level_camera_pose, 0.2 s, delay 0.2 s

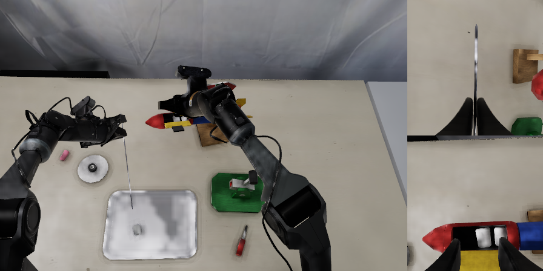R -26 700 473, -35 81 48, 94 28 21, 32. L -201 787 436, 53 76 38, 76 -62 17, 1. Camera 926, 4 88 48, 100 -4 0
R493675368465581548594528521032 L450697359553576538576438517001

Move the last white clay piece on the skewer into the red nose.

R494674368465581548594528521033 L450697359553576538576438517000
